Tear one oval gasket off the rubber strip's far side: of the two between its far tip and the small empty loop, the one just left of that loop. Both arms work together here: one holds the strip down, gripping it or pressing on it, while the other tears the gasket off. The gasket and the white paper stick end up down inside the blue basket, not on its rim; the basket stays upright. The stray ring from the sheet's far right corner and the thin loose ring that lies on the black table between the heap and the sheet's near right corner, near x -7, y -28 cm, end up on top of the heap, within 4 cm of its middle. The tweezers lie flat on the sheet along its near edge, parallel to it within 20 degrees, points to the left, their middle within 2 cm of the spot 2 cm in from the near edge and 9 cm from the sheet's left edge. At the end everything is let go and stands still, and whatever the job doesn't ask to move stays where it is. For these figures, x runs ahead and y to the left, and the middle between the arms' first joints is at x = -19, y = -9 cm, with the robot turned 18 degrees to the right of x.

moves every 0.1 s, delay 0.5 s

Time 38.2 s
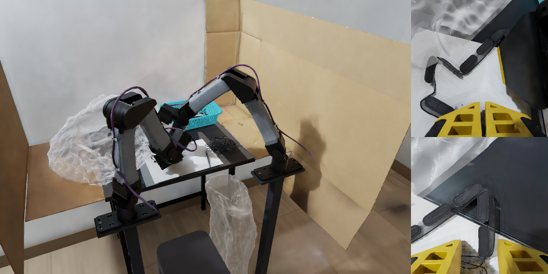C533 R461699534467590530566500575026 L458697516471557577582474551000

R502504499 L498510491494501501500
R502504499 L498510491494501502500
R502504499 L498510492495500502500
R502504499 L498510492495500502500
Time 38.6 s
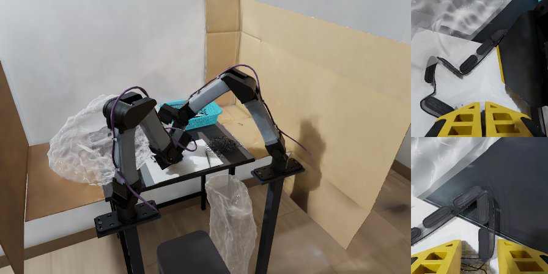C533 R460699535467589530567500575026 L458697516471557577582474551000

R503504499 L498509492495501502500
R503504499 L498509492495501502500
R503504499 L498509492495501503500
R503504498 L498509492495501503500
R503504499 L498509492495501503500
R503504499 L498509492495501503500
R504505499 L498510492495501503500
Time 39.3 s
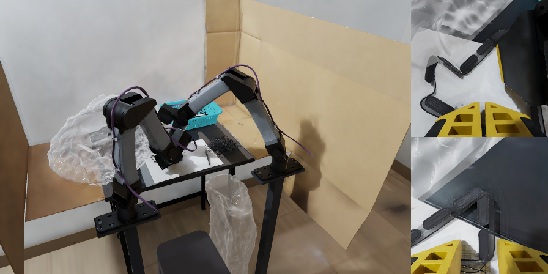C533 R460699535467589530567500574026 L458697516471557577582474551000

R505506499 L498510492495501503500
R505506499499500498492 L498510491495501502500
R505506499499500498492 L498510491495501502500
R505507498499499498477 L498510491495501503500
R507506498499499497481 L498510491495501503500
R507507496498499497493 L498511491494501502500
R507506495497499497493 L498510492494501502500
R506506495498499497493 L498510492494502502500
R506506495498499497493 L498510492494502502500
R506506496498499497493 L498510492494502502500
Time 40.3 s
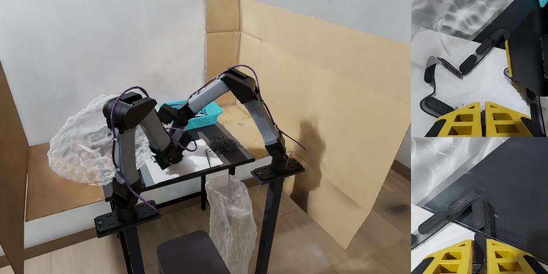C533 R460699536466588532567499574007 L458697516470557577582474551000

R507506496498499497493 L498510492494502502500
R506502497498499498493 L498510492494502502500
R505497498 L498510492494502502500
R505493500 L498510492494502502500
R505490502 L498510492494502502500
R506486505 L498510492494502502500
R507483508 L498510492494502502500
R508479511 L498510492494502502500
R509476513 L498510492494502502500
R510473515 L498510492494502502500
